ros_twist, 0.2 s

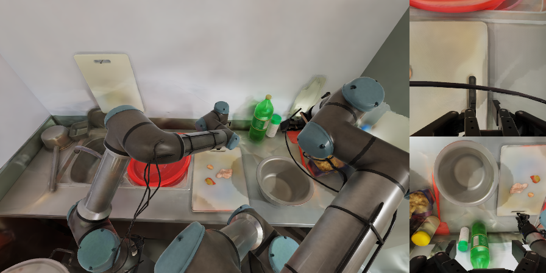R 374 -367 422, 47 2 -88, -1 100 1, 88. L 602 -106 33, 0 -1 -100, 100 3 0, 30. Camera -111 -42 928, 66 2 -75, 3 -100 1

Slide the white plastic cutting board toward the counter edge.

right_twist: {linear: {x: 0.000, y: 0.000, z: 0.000}, angular: {x: 0.00, y: 0.00, z: 0.00}}
right_gripper: {position: 0.088}
left_twist: {linear: {x: 0.007, y: -0.002, z: -0.016}, angular: {x: 0.00, y: 0.00, z: 0.00}}
left_gripper: {position: 0.030}
